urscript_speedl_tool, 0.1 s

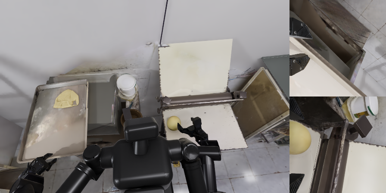R 261 1111 475, -31 56 77, 93 1 36, 103. L -657 1145 225, -3 85 53, -69 -40 60, 32. Camera 1286, -2 85 53, 100 2 0

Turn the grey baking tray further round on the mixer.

speedl(in_tool([0.000, 0.000, 0.000, 0.00, 0.00, 0.00]), a=5) # right
rq_move(0) # right
speedl(in_tool([-0.136, -0.088, 0.004, -0.13, 0.20, -0.40]), a=5) # left
rq_move(255) # left
